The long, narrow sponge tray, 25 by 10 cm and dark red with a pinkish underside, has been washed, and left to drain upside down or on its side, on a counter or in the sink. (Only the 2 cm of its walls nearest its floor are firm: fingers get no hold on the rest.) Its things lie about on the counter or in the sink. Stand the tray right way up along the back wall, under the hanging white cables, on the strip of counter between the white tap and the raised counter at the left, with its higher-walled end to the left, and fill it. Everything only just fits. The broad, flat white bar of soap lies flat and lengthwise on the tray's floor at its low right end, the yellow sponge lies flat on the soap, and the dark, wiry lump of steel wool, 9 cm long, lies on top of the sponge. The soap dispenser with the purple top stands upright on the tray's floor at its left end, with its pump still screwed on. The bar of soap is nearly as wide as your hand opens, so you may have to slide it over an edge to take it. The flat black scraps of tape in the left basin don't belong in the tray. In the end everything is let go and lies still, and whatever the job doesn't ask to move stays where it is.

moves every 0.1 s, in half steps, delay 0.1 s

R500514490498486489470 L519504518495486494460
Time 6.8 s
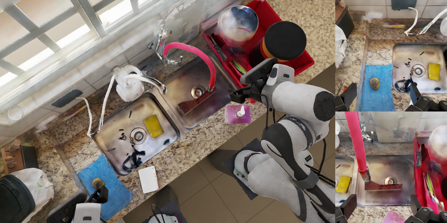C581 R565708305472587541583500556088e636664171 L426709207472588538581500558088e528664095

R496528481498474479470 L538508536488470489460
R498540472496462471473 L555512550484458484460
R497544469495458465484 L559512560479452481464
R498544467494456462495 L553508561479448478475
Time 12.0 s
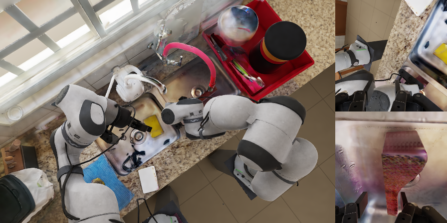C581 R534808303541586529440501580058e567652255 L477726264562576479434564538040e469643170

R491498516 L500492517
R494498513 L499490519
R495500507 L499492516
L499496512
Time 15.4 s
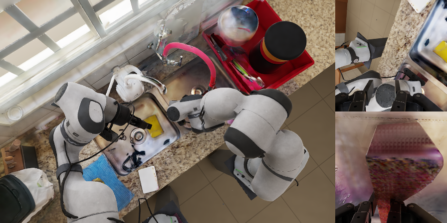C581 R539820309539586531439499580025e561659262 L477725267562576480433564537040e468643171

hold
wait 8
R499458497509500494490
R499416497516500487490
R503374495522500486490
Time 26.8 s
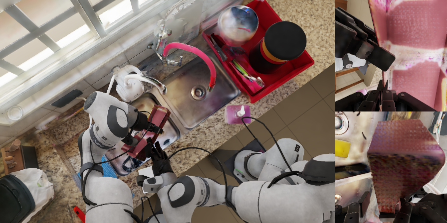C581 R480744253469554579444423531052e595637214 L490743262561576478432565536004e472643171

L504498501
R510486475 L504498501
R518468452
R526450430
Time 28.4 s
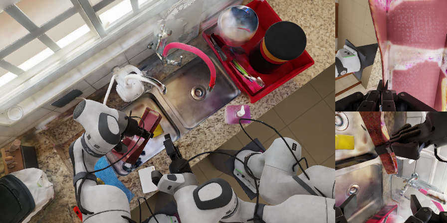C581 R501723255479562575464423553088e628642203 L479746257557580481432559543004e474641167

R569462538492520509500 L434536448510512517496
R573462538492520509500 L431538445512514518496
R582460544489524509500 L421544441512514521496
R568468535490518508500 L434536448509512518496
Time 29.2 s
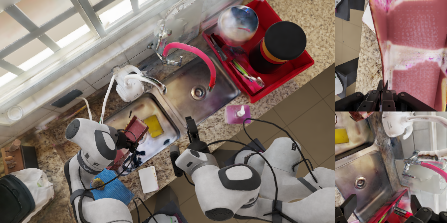C581 R518712268486569571485428567088e645651201 L461756247543589487430542558004e480638161

R577476533490520508500 L435534446510512517496
R581478534488522506500 L431536445510514517496
R592476539487526508500 L424540441511516520496
R577480533488520506500 L437534447509512516496
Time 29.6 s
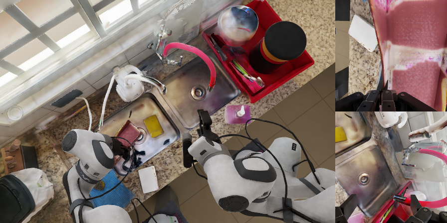C581 R528708273488573568496431573088e653657200 L452761241536593491431533565004e482638159

R582482532488520506500e543544491 L434534452509512516496
R588486531487522508500 L428534456510514517496
R597486535484526509500 L418538456509516518496
R580490528488520506500 L434530462507512515496
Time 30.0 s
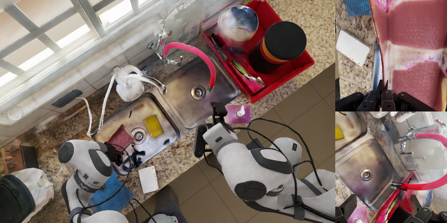C581 R538705279491576564508436577088e659663198 L442766237528596496433523570004e483637157

R584490526488520506500 L431530470505512513496
R590492525488522506500 L425530478508512513496
R600494527485526507500 L415534483508514513496
R585496522488520506500 L430532486506510509496
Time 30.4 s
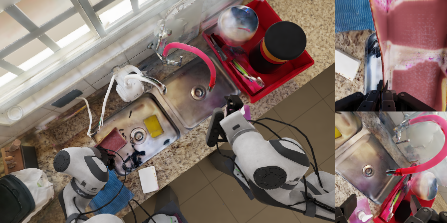C581 R549702283492579560519442579088e663670195 L432768234521598500435514575004e482637157

R586496520487520505500 L427534496504510508496
R590498521485522507500 L422534507503510507496
R601498523484524509500 L413532518504510508496
R584498519487520505500 L426528520502508504496
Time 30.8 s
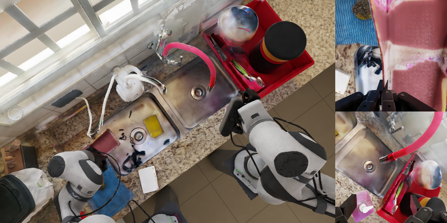C581 R560701287493583556530448580088e666676191 L422771233515599503437507578004e477638158

R587494518487520505500 L423528527503508502496
R591492519487522505500 L419528534503508502496
R602490524484526506500 L411530541503508502496
R587488521487522505500 L425528536502506501496
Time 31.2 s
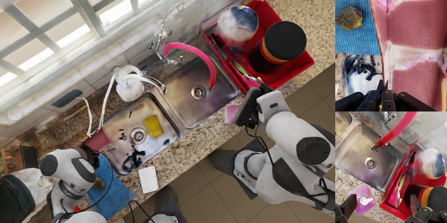C581 R572701290493585551541455580088e667682187 L412773237512599506440503580004e470640160

R591486523487522505500 L427530542502506501496
R595486524485522504500 L428532552
R604486528482526505500 L424532562500506500496
R590488525486522503500 L435530552
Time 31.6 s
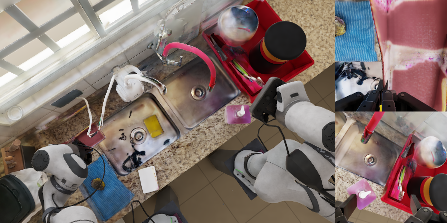C581 R583700293492588546551464578088e667685183 L403774242510599508441500581004e462643163

R593488527486522503500 L442534560
R599488529486524503500 L446536568
R611488533483526503500 L447536577
R596490527486522500500e480474491 L457532563494500498496
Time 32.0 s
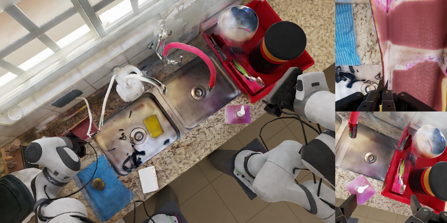C581 R593698296490590542560472575088e665686180 L395776251510599510443497582004e454648167

R597490528486522500500e477466494 L459546559494498498496
R601490530484524499500 L458560554492498497496
R611490533481526499500 L457570555492498497496
R596492530482522498500 L462566544492498497496
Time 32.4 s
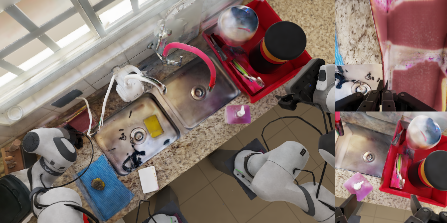C581 R605697300487592538569480570088e664686178 L390780260509599511443496582004e448653173

R598492531481524496500 L467580533492498497496
R601492533480526498500 L471592524492498497496
R608492533477526499500 L473600518491498499496
R596494530480524498500 L476590517493498500496
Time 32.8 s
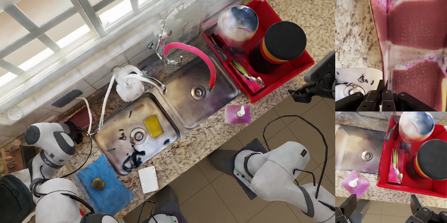C581 R616695303485593534576489564088e662683178 L387788265511599510443498582004e442660178

R588494527481522496500 L479566512494498501496
R579494523483520493500 L483544510
R574496519481518492500 L484526506495498504496
R568498518484516491500 L484518501495498504496
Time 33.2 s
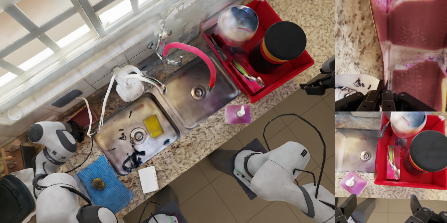C581 R625694307483594530581496559088e662680180 L386796267512599510443499582004e439665181

R560498515484514491500 L486518500493498503496
R555500511484512491500 L488520497493498503496
R549500510485512490500 L492520497
R545500509487510491500 L496516499
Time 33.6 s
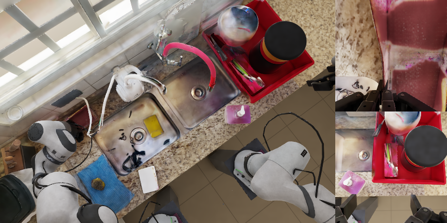C581 R631693308482594528584499555088e661677182 L385796267510599508443499582004e438666182

R543500508487510491500 L498508499
R543500508487510491500 L500502500
R538502504487508491500
R532502503488506489500 L502494497
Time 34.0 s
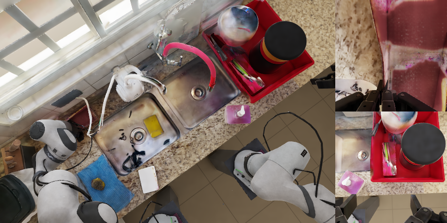C581 R634693309482595527585501552088e661676183 L384799268510599507442500582004e438668183

R528502502490506490500 L502496497
R523502501490504490500 L502496497
R523504501490504490500 L502498497
R522504500490504490500e485470514 L502498497
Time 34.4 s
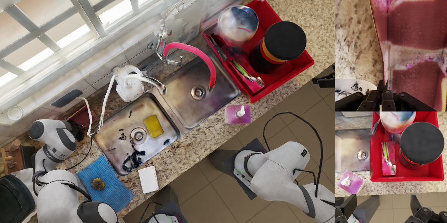C581 R635693310482595526586502552088e660675183 L384798267511599507442500582004e438668183

R519502504492504490500e487472513 L502498497
R514500505494502491500 L502498497
R511500502496502495500 L502496497
R504500501 L502498497
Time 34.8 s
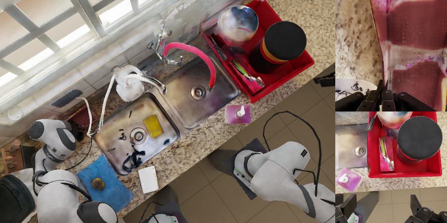C581 R637693310486596523586500550088e659672184 L384798267511599507442500582004e438668183

L502498497
L502498497
L502498497
L502498497
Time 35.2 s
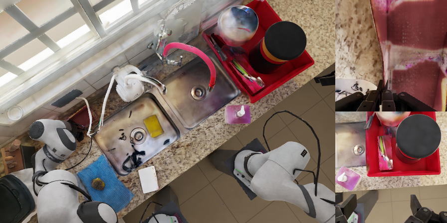C581 R638693310487597522587500550088e658671185 L384798267511599507442500582004e438668183

L502498497
L502498497
R497502498 L502498497
R497502498 L502498497
R497502498
R497504498
R496504499
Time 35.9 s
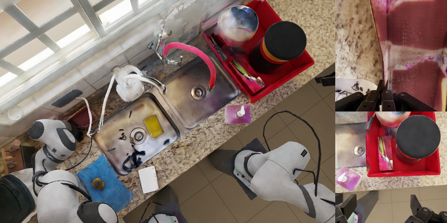C581 R638693310487596523587500550088e659671185 L384798267510599507442500582004e438668183

R496504499
R497504501
hold
hold
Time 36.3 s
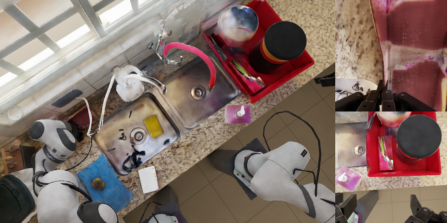C581 R638693310487597522586500550088e659672185 L384798267510599507442501582004e438667183

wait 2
L502512501
L502520501
L502526501
L498524503
L497528508
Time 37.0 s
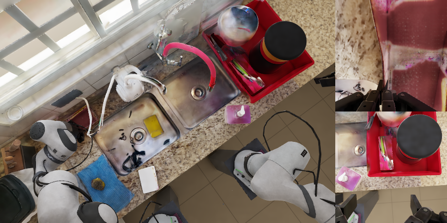C581 R638694310487597522586500550088e659672185 L385799266511599506442502582004e438667183

L495530511
L494534513
L494536513
L493534514
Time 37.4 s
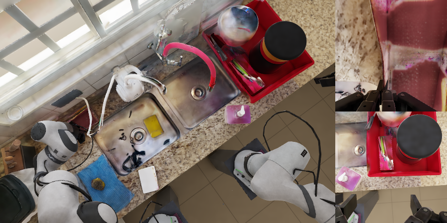C581 R638694310487597522586500550088e659672185 L385801265512599505442502582004e438668183

L494528515
L494522515
L493518517
L491516516
